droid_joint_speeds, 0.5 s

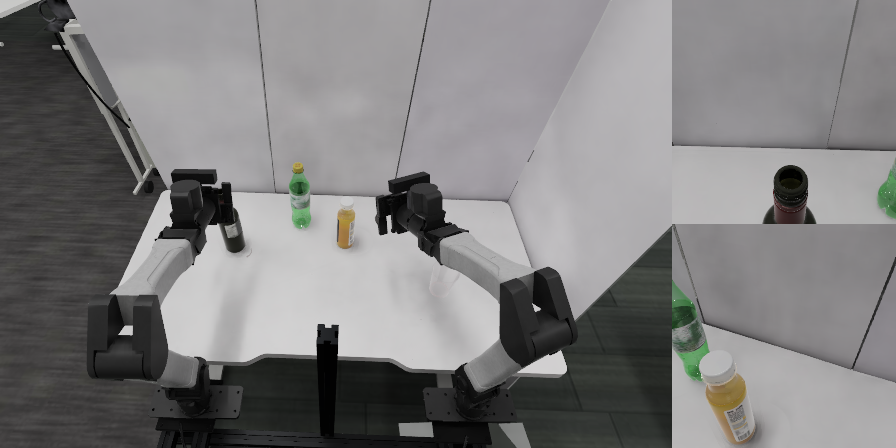R joints 22 83 56 4 0 0, 409 -143 209, 85 34 -40, 37 -93 0, 74. L joints 1 74 51 5 0 0, 416 310 228, 95 1 -32, 1 -100 0, 74. Camera -290 5 968, 66 -1 -75, 1 -100 2

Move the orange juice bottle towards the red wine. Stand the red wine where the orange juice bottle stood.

[0.22, 0.52, 0.03, 0.69, 0.00, 0.00, 0.00, 0.00, -0.01, 0.00, 0.00, 0.00, 0.00, 0.00]
